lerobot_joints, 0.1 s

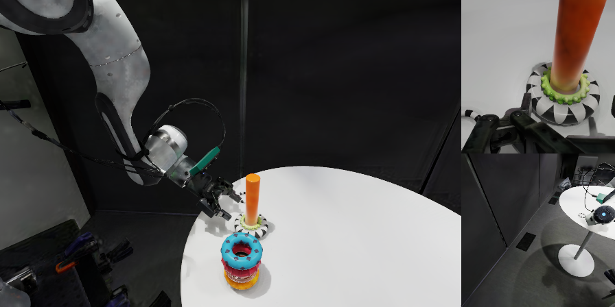R joints 5 35 2 -125 -96 123 -23, 565 -109 60, 35 -79 -50, -91 -41 1, 84. Camera 186 -484 542, 61 63 -47, 72 -70 -1
{"j1.pos": 5.0, "j2.pos": 35.4, "j3.pos": 1.6, "j4.pos": -124.9, "j5.pos": -95.6, "j6.pos": 123.1, "j7.pos": -22.8, "grip.pos": 95}

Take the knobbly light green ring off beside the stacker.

{"j1.pos": 4.2, "j2.pos": 34.2, "j3.pos": 0.9, "j4.pos": -126.0, "j5.pos": -97.0, "j6.pos": 124.2, "j7.pos": -22.5, "grip.pos": 95}
